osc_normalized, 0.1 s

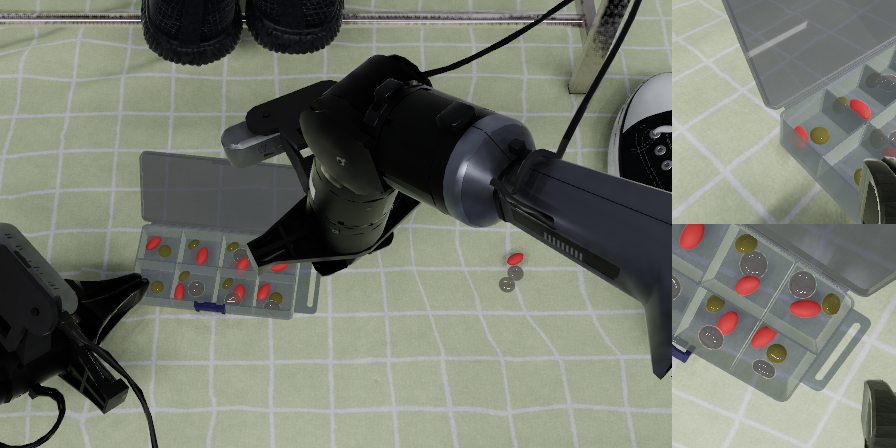R 293 -19 55, 4 6 -100, 44 -90 -4, 12. L 270 144 31, 61 -65 -45, -72 -69 1, 0. Camera 12 -1 714, 42 -3 -91, -1 -100 2

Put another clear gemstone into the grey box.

[0.008, 0.083, 0.000, 0.012, 0.005, -0.100, 1.00, 0.000, 0.000, 0.000, 0.000, 0.000, 0.000, 1.00]
